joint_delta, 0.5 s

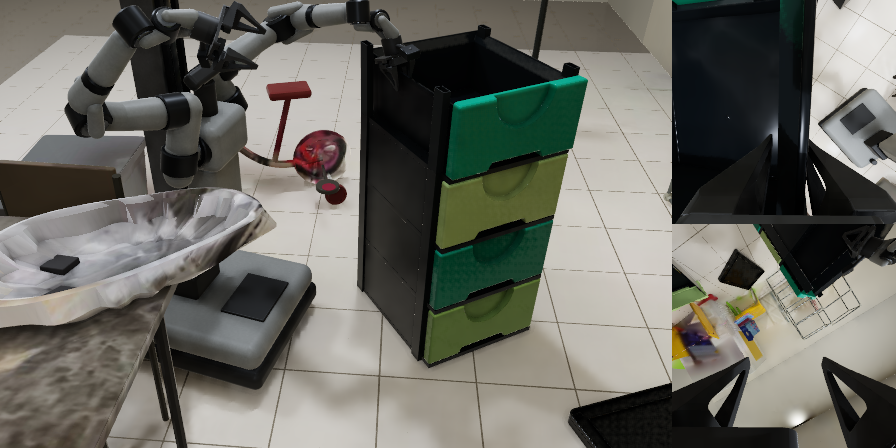R joints -85 108 -14 -103 16 -65 -52, 266 -226 1106, 82 42 -40, -17 84 52, 89. L joints -110 57 -69 -83 31 67 -76, 453 281 854, 34 -13 -93, -66 -73 -14, 34. Camera 901 -1440 1589, -29 77 -56, 94 35 0

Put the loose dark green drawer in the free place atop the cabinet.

R501502498498498501500500 L461475497553441493410511
